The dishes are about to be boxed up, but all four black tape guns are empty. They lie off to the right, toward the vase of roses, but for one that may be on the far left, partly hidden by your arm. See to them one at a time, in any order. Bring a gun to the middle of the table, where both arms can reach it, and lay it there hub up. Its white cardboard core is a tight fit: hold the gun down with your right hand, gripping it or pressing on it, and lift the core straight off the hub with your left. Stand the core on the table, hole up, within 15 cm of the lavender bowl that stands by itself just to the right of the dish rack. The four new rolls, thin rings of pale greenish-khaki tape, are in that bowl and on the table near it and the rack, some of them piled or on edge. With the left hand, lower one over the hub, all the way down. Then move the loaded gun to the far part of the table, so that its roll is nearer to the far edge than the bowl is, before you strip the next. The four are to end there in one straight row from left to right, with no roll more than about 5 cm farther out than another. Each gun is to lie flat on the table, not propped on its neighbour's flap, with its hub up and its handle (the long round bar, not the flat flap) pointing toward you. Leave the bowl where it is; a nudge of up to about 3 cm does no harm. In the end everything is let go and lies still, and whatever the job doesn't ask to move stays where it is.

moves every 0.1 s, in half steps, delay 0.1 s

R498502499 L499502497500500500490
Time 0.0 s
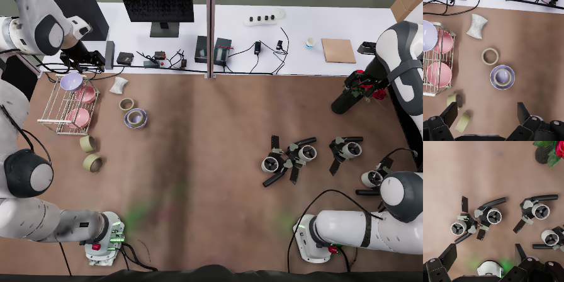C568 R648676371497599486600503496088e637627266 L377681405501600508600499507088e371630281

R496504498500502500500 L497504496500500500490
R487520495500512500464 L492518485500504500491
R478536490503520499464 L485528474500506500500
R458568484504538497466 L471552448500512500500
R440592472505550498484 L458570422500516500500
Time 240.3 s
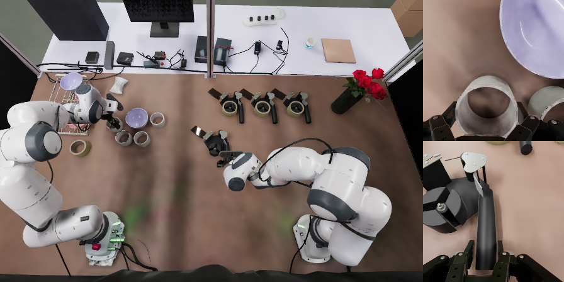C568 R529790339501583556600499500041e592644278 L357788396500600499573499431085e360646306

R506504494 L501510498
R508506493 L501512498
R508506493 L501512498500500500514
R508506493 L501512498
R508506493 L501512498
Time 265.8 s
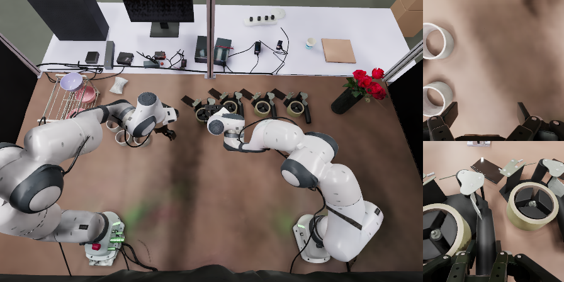C568 R510784405504583556600496498033e587671303 L442758363501600499588499453087e382630280

R439490587502498508490
R451486565502498508490
R462492541502496508490
R471494528502496505490
R476502519500496504490
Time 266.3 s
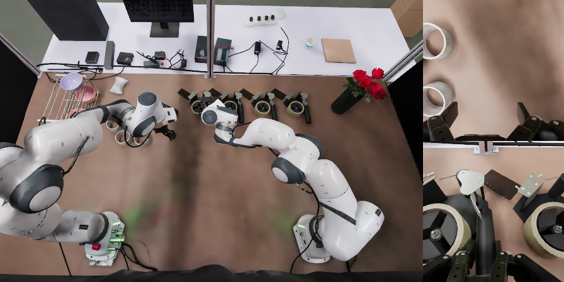C568 R504786417504582557600497497033e584687308 L442758363501600499588499453087e382630280

R480510516500496504490
R480508516500496504490
R478502515502496505490
R478494515502496505490
R480492512502496505490
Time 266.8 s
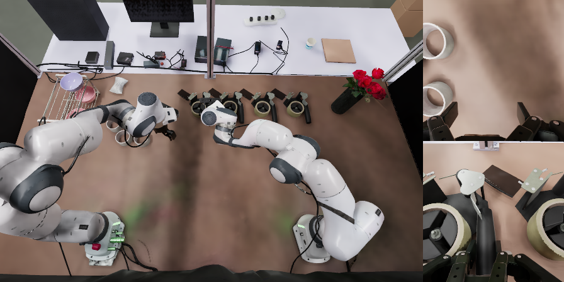C568 R504789417504582557600497497033e584690309 L442758363501600499588499453087e382630280

R481490510502496505490
R481490510502496505490
R481490510502496505490
R481490510502496505490
R481490510500496504490
R484490509500496504490
R487490507
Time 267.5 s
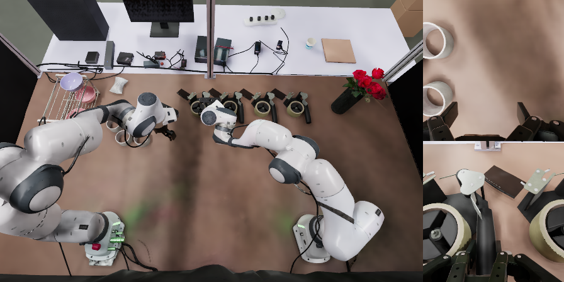C568 R502789418503582557600498498033e583691309 L442758363501600499588499453087e382630280

R493494505
R497496501
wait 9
R503502499
R503504499
R503508499
R503514499
R503514499
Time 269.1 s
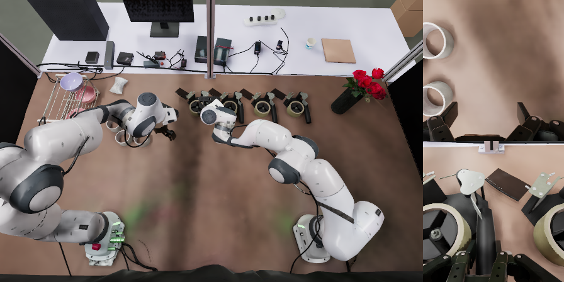C568 R501789419502582557600499499033e583692309 L442758363501600499588499453087e382630280

R501514498
R500508500502500501514
R499504502502500501510
R499504502502500501510
R504506502
